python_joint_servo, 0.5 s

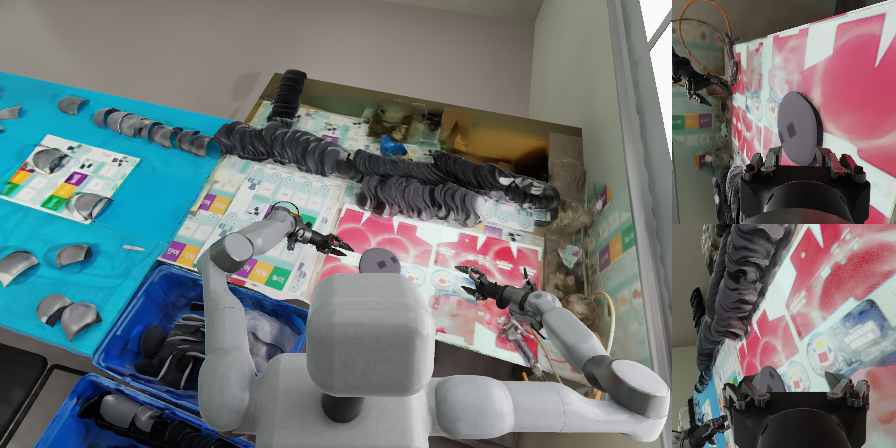R joints 39 -2 -109 89 151 -30 -12, 468 -398 109, 62 54 -57, -43 -37 -82, 89. L joints -23 -75 112 -45 34 -47 -42, 579 -18 86, -9 -82 -56, 6 56 -83, 47. Camera -125 -8 1347, 55 2 -84, 1 -100 -2
right.servo_j([0.684, -0.036, -1.905, 1.560, 2.644, -0.520, -0.206])
right.gripper.move(0.089)
left.servo_j([-0.405, -1.302, 1.956, -0.780, 0.588, -0.812, -0.738])
left.gripper.move(0.047)

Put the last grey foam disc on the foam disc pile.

left.servo_j([-0.483, -1.287, 2.046, -0.840, 0.549, -0.806, -0.770])
left.gripper.move(0.089)
